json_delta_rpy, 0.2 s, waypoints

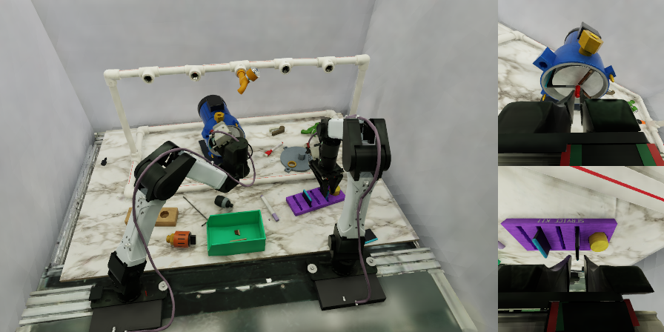R 269 -343 61, -1 -1 -100, 24 -97 0, 22. L 452 -11 161, 97 22 1, 20 -88 43, 10. Camera -425 22 886, 71 -9 -70, -12 -99 0

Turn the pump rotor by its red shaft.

{"right": {"grip": 0.26}, "left": {"position": {"x": 0.8, "y": -1.2, "z": 1.8}, "rotation": {"roll": 31.4, "pitch": 7.0, "yaw": 1.6}, "grip": 0.00}}
